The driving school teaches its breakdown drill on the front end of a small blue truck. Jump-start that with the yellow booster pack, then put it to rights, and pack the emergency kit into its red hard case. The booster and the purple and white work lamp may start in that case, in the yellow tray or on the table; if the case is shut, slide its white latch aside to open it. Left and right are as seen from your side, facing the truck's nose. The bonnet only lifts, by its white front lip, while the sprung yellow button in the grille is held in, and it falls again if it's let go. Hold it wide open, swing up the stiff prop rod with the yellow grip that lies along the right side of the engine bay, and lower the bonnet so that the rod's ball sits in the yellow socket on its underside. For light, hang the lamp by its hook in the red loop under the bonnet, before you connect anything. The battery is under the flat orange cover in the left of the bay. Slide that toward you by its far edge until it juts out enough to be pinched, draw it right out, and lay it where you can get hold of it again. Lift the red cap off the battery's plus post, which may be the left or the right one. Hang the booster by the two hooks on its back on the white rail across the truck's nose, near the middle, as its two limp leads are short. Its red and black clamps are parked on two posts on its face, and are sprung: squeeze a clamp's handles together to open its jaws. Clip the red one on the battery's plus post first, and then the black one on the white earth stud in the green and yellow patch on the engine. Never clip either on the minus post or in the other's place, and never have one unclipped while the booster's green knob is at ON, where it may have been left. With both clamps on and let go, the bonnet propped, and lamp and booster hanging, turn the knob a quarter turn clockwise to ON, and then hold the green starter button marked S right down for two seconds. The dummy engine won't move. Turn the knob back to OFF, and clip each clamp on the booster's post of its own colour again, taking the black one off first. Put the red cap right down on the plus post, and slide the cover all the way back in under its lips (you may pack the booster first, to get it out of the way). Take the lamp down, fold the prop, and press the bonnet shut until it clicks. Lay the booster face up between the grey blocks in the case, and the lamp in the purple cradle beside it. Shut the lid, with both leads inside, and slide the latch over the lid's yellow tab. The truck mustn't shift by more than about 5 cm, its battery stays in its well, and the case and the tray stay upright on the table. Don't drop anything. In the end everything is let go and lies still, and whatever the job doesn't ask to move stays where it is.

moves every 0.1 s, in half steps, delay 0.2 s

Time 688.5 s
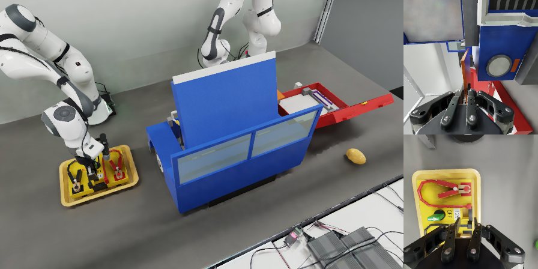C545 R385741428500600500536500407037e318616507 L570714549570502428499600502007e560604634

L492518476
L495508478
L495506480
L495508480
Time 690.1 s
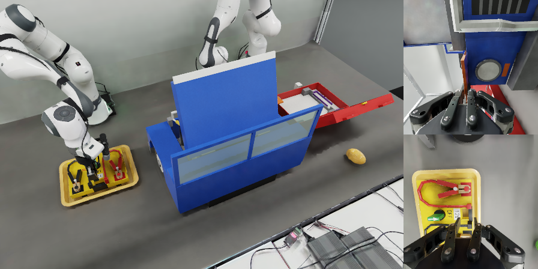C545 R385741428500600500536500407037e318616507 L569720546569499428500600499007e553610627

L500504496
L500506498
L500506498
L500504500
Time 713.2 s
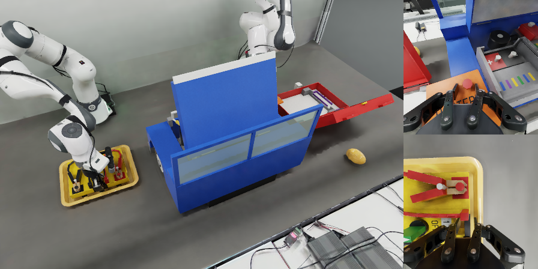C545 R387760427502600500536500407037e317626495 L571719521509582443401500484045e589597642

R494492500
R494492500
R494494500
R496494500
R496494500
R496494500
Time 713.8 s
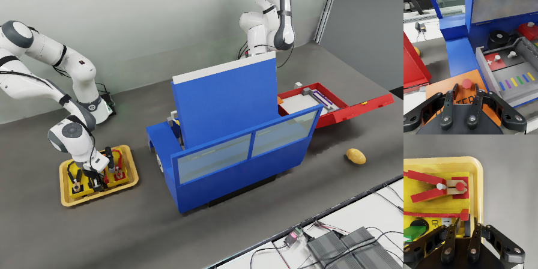C545 R387760427501600501536500407037e317626495 L571719521509582443401500485045e589597642

R494494500
R496496500
R496496502
hold
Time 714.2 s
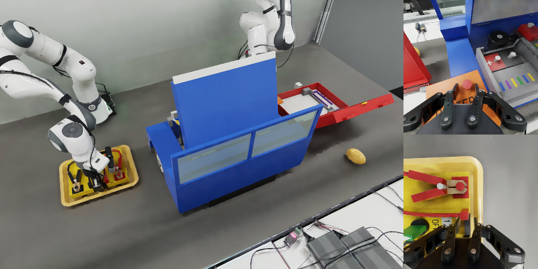C545 R386759427500600500536500407037e317626496 L571718520509582443401500485045e589597642

R500500504
R500502506
R502502504
R502502504
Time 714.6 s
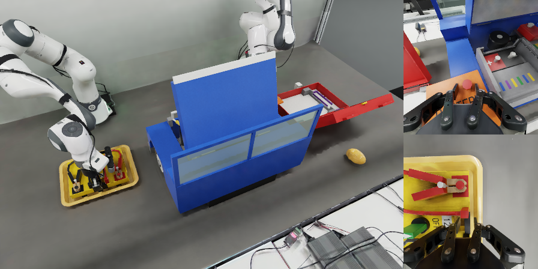C545 R386759426500600500536500407037e317625496 L571718520509582443401500485045e589597642

R502502504
R502502504502500498463
R502502504502500498463
R502502502502500500465
R502500500500500500479
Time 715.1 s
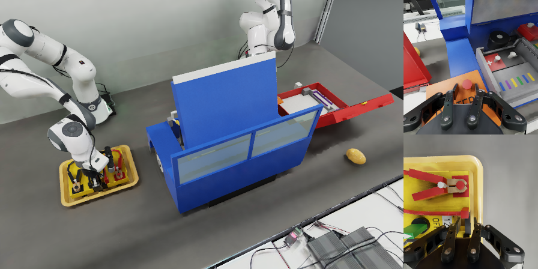C545 R386759427500600500536500407027e317625496 L571718520509582443401500485045e589597642

R502500502502500500485
R502500502502500500485
R502500500502500500485
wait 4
R502480500 L497482514
R502462500 L496460528
R502442498 L495440544
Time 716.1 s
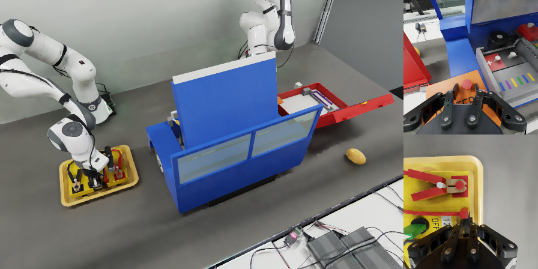C545 R386759427500600500536500407015e317625496 L571718520509582443401500485045e590597642

R497426490 L498426560
R491408487494496502490 L502440560
R485394487494494502490 L506460554
R485410489492494505490 L507482542
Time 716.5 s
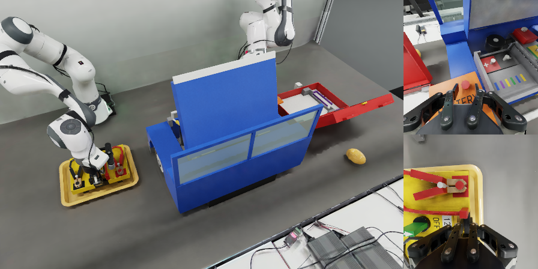C545 R388753428502600503534502406015e316624499 L569712522508582443401500485045e591597647

R485408491492496505490 L508498532
R490406495494496504490 L506502526
R492418495494496504490 L505502522
R500414498494498504490 L503496518
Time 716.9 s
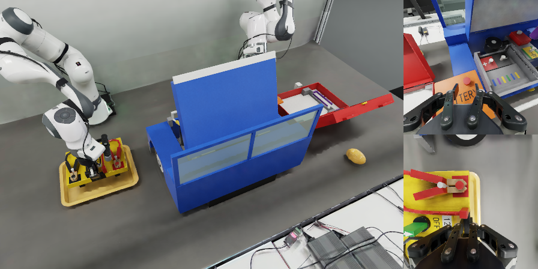C545 R388741428502600503534502406015e316618505 L569709525508581442401499485045e595596654

R510412503494500502490 L503492514
R512418505 L503492508
R519416511494502500490 L500494504
R523416516494502500490
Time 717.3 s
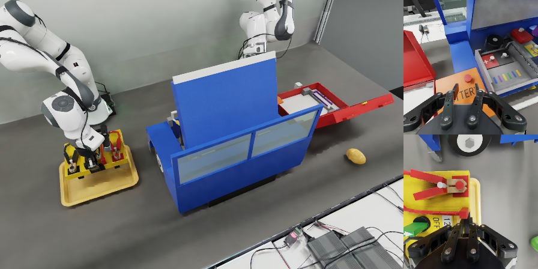C545 R390730431502600503534502406015e316614512 L570709527509582443401500485045e595597656

R525418516494504500490
R529418520494506500490 L500502496
R534418522492508501490 L500502496
R533420520492510499490 L500502496
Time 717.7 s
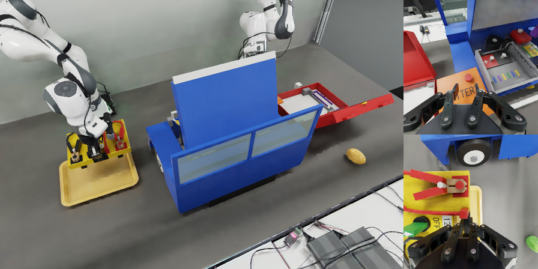C545 R395719437503600503534502406015e316611518 L570708528509582443401500485045e596597657

R536420524490510497490 L500502496
R536418528490510495490 L500502496
R536420528491510493490 L500502496
R538418534491510491490 L500502496
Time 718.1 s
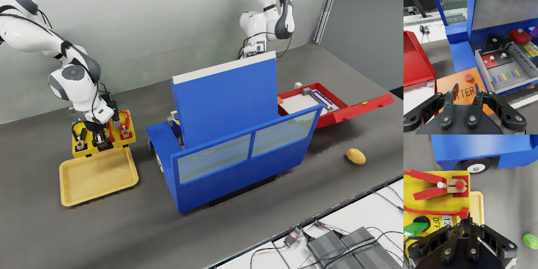C545 R400710444501600501532501405015e316609523 L570708528509582443401500485045e596597657

R543416537489508489490 L500502496
R541416537489508487490 L500502496
R543414545489508485490 L500502496
R543412549489508483490 L500502496
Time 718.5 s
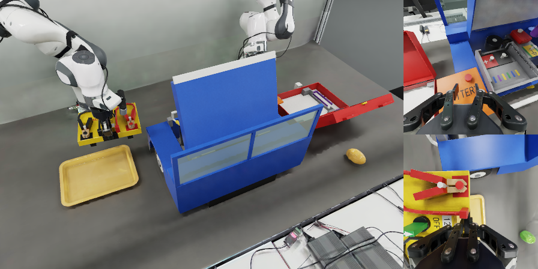C545 R406703451499600497529498404015e316607528 L570708528509582443401500485045e596597657

R539414547489506481490 L500502496
R540416551487506481490 L500502496
R540416553485506481490 L500502496
R538420552485506481490 L500502496
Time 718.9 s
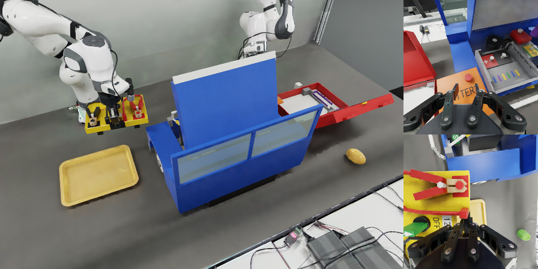C545 R413696461500600493527493404015e314607531 L570708528509582443401500485045e596597657

R540422553481504481490 L500502496
R542424553479504481490 L500502496
R539426549479504481490 L500502496
R541428549475504480490 L500502496
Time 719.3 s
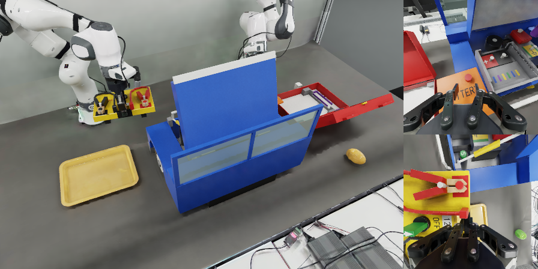C545 R419691472503599488525487404015e311608535 L570708528509582443401500485045e596597657

R543428547471504480490e460518529
R541432543471504480490e462516529
R547434543468502478490
R551436543466500476490
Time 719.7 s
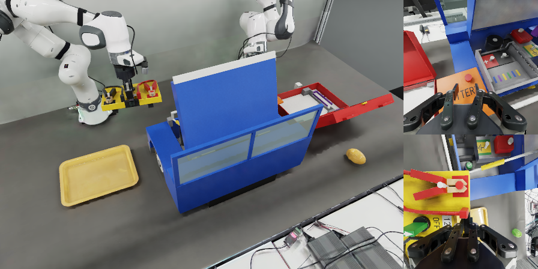C545 R426687484504598480524479405015e310608538 L570708528509582443401500484045e596597657

R553438541466500476490
R557440544464500476490
R561442546464498474490
R563444542464498474490
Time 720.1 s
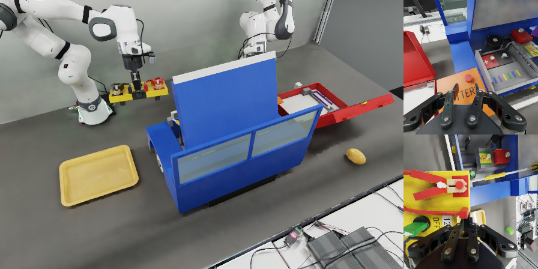C545 R432686495507594467523467408015e310607542 L570708527509582443401500484045e596597656

R571450543462496474490
R579454545460494477490
R583458543462494476490
R593464546460494477490
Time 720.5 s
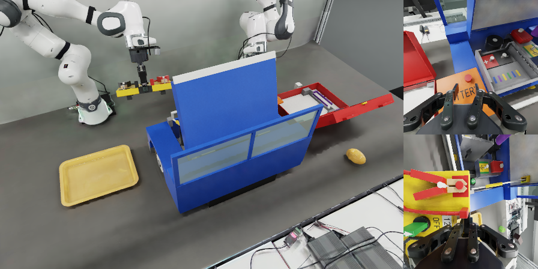C545 R437685504511588453521452415015e312606545 L570708527509582443401500485045e596597656

R601468545458492477490
R599468543460492479490
R605474545460492479490e584472532
R611474543458490477490e596474534
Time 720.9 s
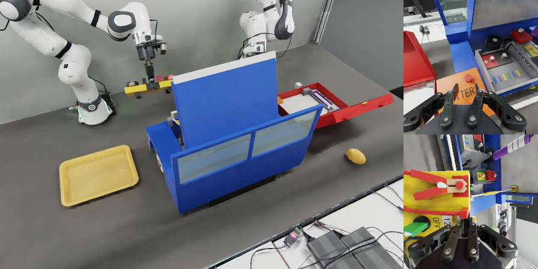C545 R445688513516577438519436425015e318603549 L570708527509582443401500485045e596597656

R611468535462490476490
R616472532462490476490
R620474530460490477490
R612470525462492478490
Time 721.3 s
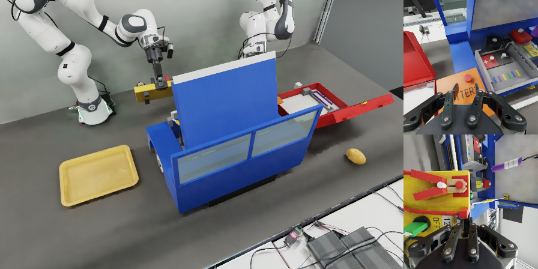C545 R453693521522564426518423439015e331600553 L570708527509582443401500485045e596597656

R616476526460492479490
R622480526458490479490
R616476522462492478490
R622484522462490476490
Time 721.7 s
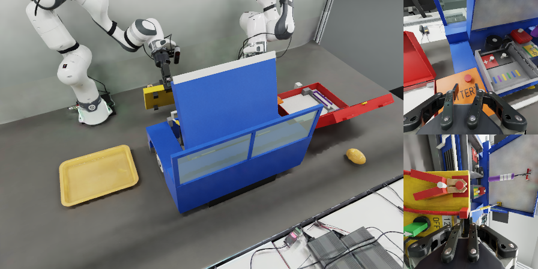C545 R462698526527548417516412454015e348598556 L570708527509582443401500485045e596597656

R626488522460490477490
R617482518464490476490
R614484520466490478490
R608480519468490478490
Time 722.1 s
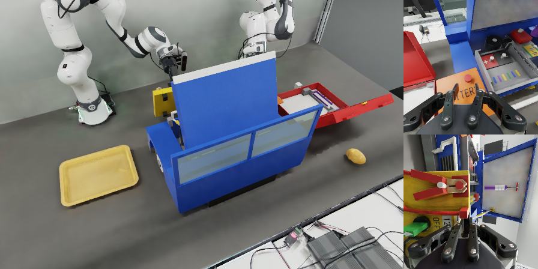C545 R472703528532532411513405471015e367601557 L570708527509582443401500485045e596597656

R599472517468490478490
R589466516472490478490
R581462515477492480490
R575456511479492479490
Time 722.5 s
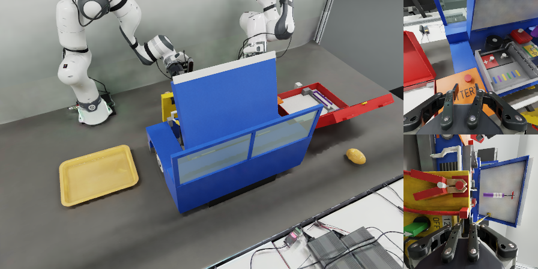C545 R481710530535519408510402484015e384607557 L570708527509582443401500485045e596597656

R569448509481492481490
R565446508483492481490
R563444506483492481490
R563444506483492481490
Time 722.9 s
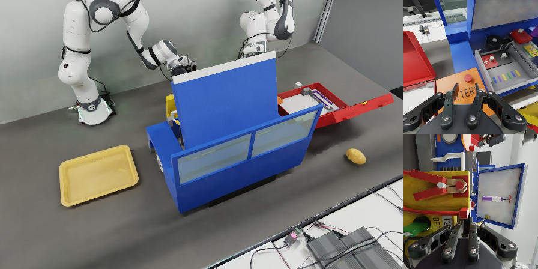C545 R485713531537512408508401491015e393612558 L570708527509582443401500485045e596597656

R561446506483492481490
R557444506485492483490
R551442507487494483490
R548438505489494483490
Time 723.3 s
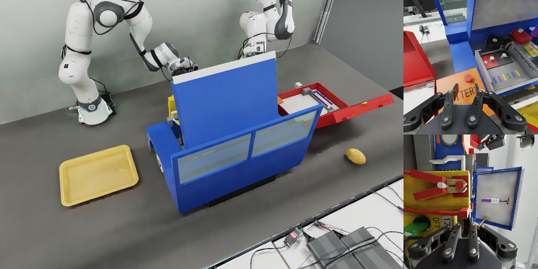C545 R488714531538508408507400495015e396615559 L570708527509582443401500484045e596597656

R546434505491494483490
R544434503491492485490
R542434503491492485490
R534442504491494487490
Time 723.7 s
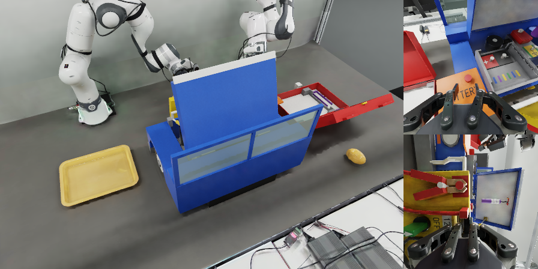C545 R489714532538506408506400496015e398616559 L570708527509582443401500484045e596597656

R520458503495496490490
R508474501
R498488500
R494494498
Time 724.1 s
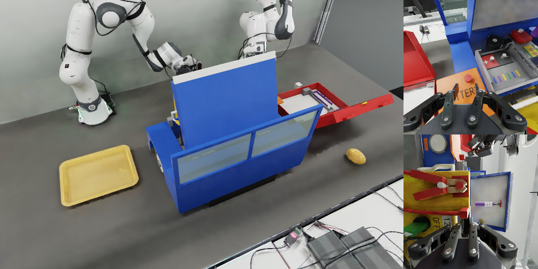C545 R494708532540500409500400500015e398616560 L570708527509582443401500484045e596597656

R494498496
R494500496
R494502496
R494502498
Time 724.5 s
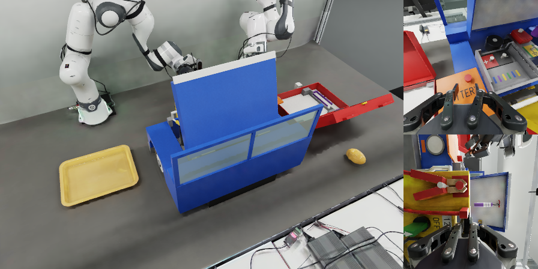C545 R495706532541500409499400500015e397616560 L570708527509582443401500484045e596597656

hold
hold
hold
hold
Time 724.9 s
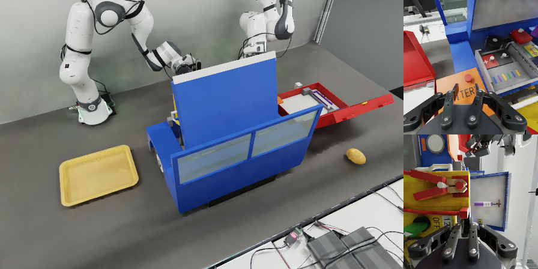C545 R494706532541499409500400500015e396615560 L570708527509582443401500484045e596597656

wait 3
R507502487
R514504477502500502490
R518508465
R521508458
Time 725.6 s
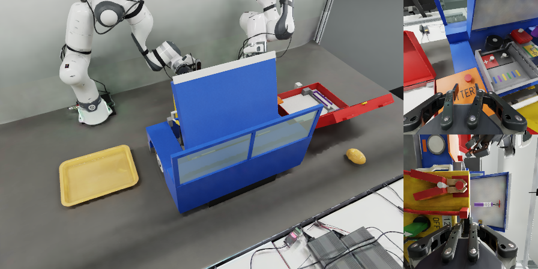C545 R494707532542500409500400500015e396615560 L570708527509582443401500484045e596597656

R521506458502502502490
R521506460
R518506475
R513504489
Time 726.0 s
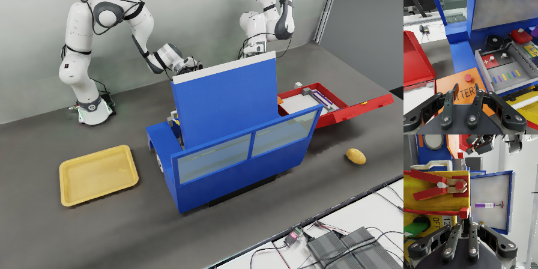C545 R496708526542501409500400499015e397615558 L570708527509582443401500484045e596597656

R512506493
R512510493
R512520493
R512530493
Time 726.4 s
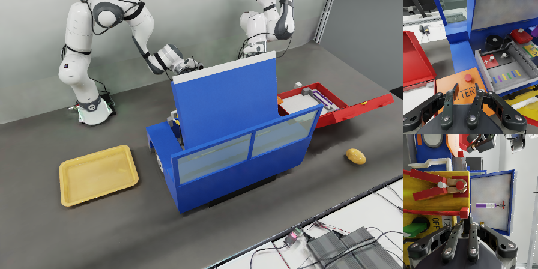C545 R497708525542501409501400499015e397615558 L570708527509582443401500485045e596597656

R510540495
R510548495
R510546495
R512546495
R512542497
R512540497
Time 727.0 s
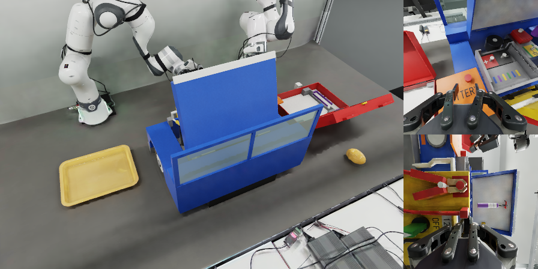C545 R497711525542502409501400498015e398616557 L570708527509582443401500485045e596597656

R514534499
R514534501502504502490
R512534503504504502490
R512534505506504504490
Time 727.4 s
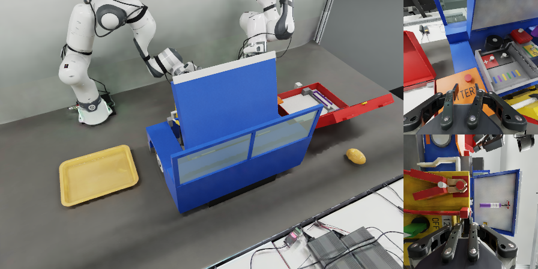C545 R496714524543503410501400498015e399618557 L570708527509582443401500485045e596597656

R512530505506504502490
R510526501504506502490
R510526501504506502490
R508524501502506502490
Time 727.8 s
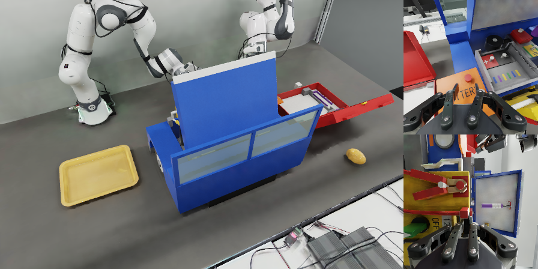C545 R497716525543504410502400496015e400618557 L570708527509582443401500485045e596597656

R508524501502506502490
R508524501502506502490
R508522501502506502490
R504518500
R502514500
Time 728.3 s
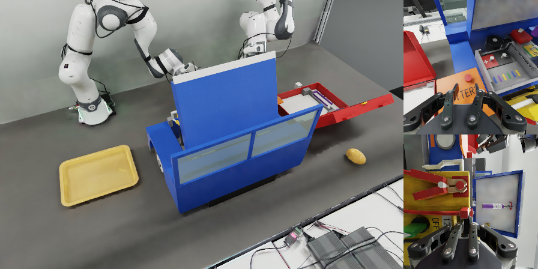C545 R497717525543505410502400496015e400618557 L570708527509582443401500485045e596597656

R500514500
R500514500502502502525
R500514500502502502525
R500514500502500502525
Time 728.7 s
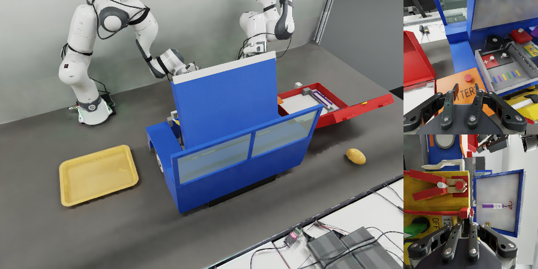C545 R498717525542505409502400496015e402620558 L570708527509582443401500485045e596597656

R496514498502500504515
R492512499
R492512499
R492512499
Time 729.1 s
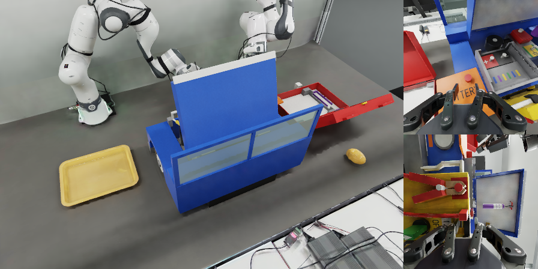C545 R499717525541505409501400495040e402620558 L570708527509582443401500485045e596597656

R492512499
R492512499
R492512499
R492512499
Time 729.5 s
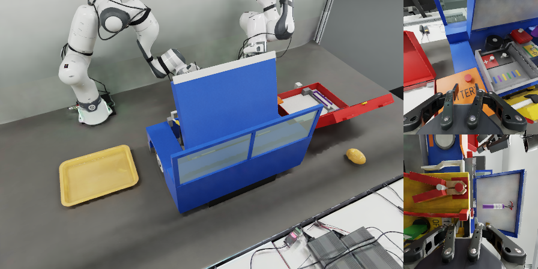C545 R499717525541505409502400496039e402620558 L570708527509582443401500485045e596597656

R492512499
R492512499
R492512499
R492512499
R492512499
R492512499
R492512499
R492512499
R492512499
R481508521 L484482503498502496540
R471504542 L470464506493504492540
R466502556 L453444509489506487540
R462498567 L445430514487508483527
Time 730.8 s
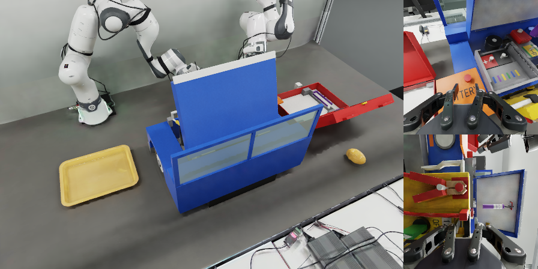C545 R499717525541505409502400496039e402620558 L569708528508582443401500485052e596597657

R466490566 L441422514485508483514
R477480544 L458440509489504487500
R470464534498500494500 L455442509489504487500
R460454531501502492500 L449444509489506487500
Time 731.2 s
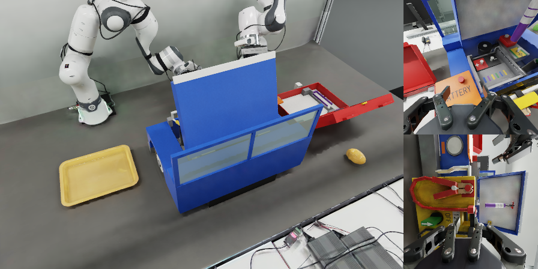C545 R494720534540509409505400492039e402620560 L561699529511577437401506490085e596597663

R450444535503502490500 L435438510487508485500
R460440529501500488500 L446452508489506487500
R433420521509504483500 L427444511485508485500
R407404512517508479500 L407436516481512481500
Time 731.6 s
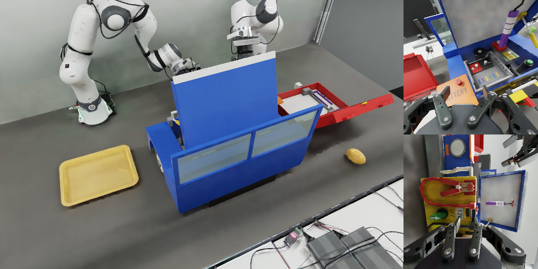C545 R491720539538512408505401489039e400619561 L554690531514572432401512492085e597598669

R397398491519512479500 L393440521477512482500
R402398471517510481500 L389448523477512482500e478500507
R408406450515510483500 L395458523477512484500
R433430454509506487500 L429474513485508489500
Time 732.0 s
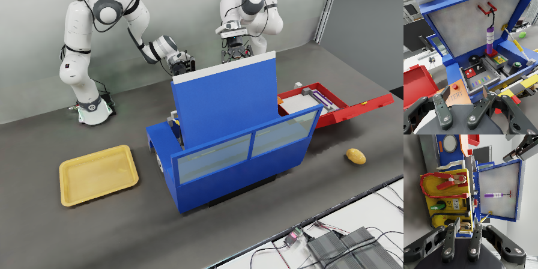C545 R481713541532518407500402481039e391612562 L542682534515563423402520496085e596598672

R438440444507506489500 L431486511485508491500
R440446438505508492500 L426496509483508491500
R437446428506512494500 L411502514481510489500
R450450443502508494500 L423508511487506493500
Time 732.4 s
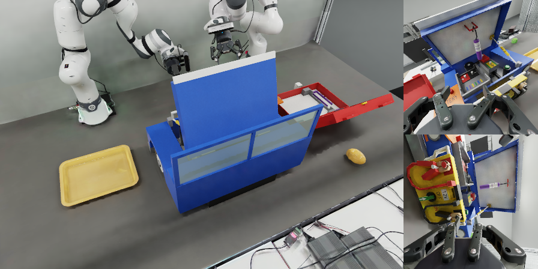C545 R472705535528523407495403475039e378605559 L530677538515552416403526499085e594598674

R452448437500508496500 L417528512487506493500
R449448431500508498500 L410542510487506493500
R444446420500510500500 L399554513485508493500
R456452437500508500500 L412550508492506497500
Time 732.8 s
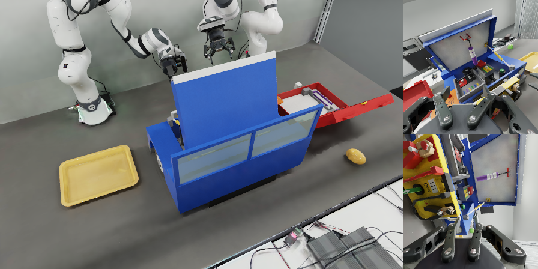C545 R466702526522524405492404473039e371602557 L522676542514541410405530499085e591598674

R456450435498508500500 L412562508492506497500
R453450431498510500500 L414570508490504499500
R449450421496512502500 L409580512488504499500
R458458439498508500500 L421574511494502498500
